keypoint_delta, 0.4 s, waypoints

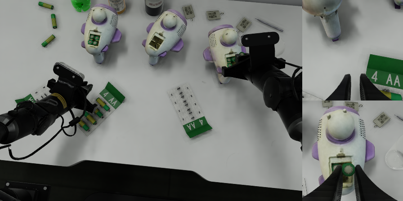R 232 689 293, -10 76 64, 99 1 15, 13. L -183 783 246, 34 75 56, 86 0 -51, 10. Camera 863, 0 97 25, 100 0 0

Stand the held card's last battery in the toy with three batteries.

R500485499512502500486502497 L500500500496500502504500498
